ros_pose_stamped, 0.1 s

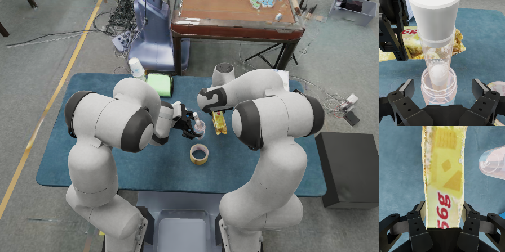R 525 -165 97, 1 -2 -100, -18 98 -2, 52. L 433 -70 100, 7 -82 -56, -100 -9 0, 85. Camera -147 -22 1107, 50 0 -86, 1 -100 1
right_pose: {position: {x: 0.5246, y: -0.1646, z: 0.0972}, orientation: {x: -0.089, y: 0.996, z: -0.008, w: 0.005}}
right_gripper: {position: 0.0523}
left_pose: {position: {x: 0.4330, y: -0.0702, z: 0.1002}, orientation: {x: 0.652, y: -0.598, z: 0.345, w: 0.315}}
left_gripper: {position: 0.0849}

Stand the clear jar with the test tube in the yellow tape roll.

right_pose: {position: {x: 0.5369, y: -0.1642, z: 0.1202}, orientation: {x: -0.200, y: 0.980, z: 0.002, w: 0.002}}
right_gripper: {position: 0.0520}
left_pose: {position: {x: 0.4397, y: -0.0776, z: 0.0825}, orientation: {x: 0.656, y: -0.602, z: 0.337, w: 0.306}}
left_gripper: {position: 0.0450}
